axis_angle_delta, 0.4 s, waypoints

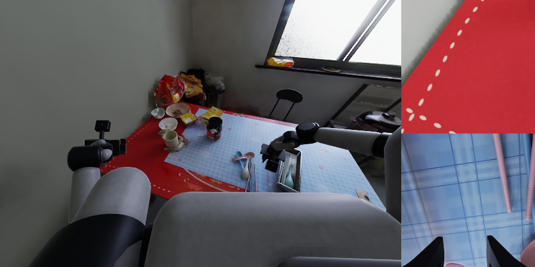R 402 -282 80, 0 -1 -100, 46 89 -2, 24. L 410 468 200, 70 33 -63, 25 -94 -22, 89. Base. Camera 61 59 627, 71 1 -71, 1 -100 0

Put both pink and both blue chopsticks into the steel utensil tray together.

right position: 2.0 7.6 -1.2; rotation: 0.38 -0.17 0.91 3.3; gripper: 2.5
left position: 0.0 0.0 0.0
